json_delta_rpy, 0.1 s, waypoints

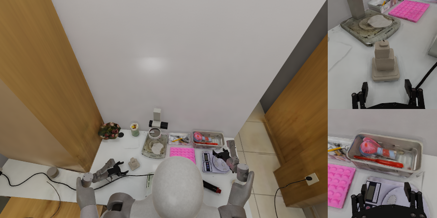R 465 -311 165, 78 25 -57, 29 -96 -2, 71. L 327 351 55, 57 -68 -46, -77 -64 -1, 71. Camera -102 51 1223, 66 4 -75, 9 -100 2

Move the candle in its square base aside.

{"left": {"position": {"x": 11.6, "y": -16.1, "z": -7.0}, "rotation": {"roll": 0.1, "pitch": 0.2, "yaw": 0.0}}}
